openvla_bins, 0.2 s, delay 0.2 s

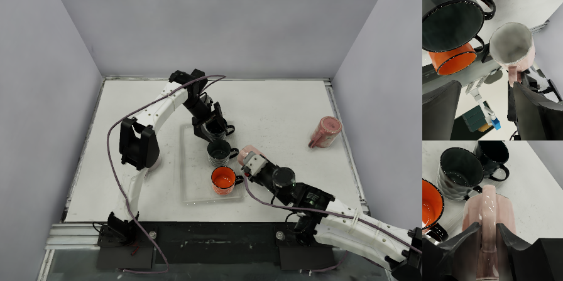R 139 70 863, -54 -52 66, 62 -78 -11, 15. L 25 -22 926, 59 61 52, 80 -52 -29, 60. Camera 962, -1 -51 -86

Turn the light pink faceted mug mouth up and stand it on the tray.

125 129 128 136 125 127 0 128 128 127 125 135 126 186
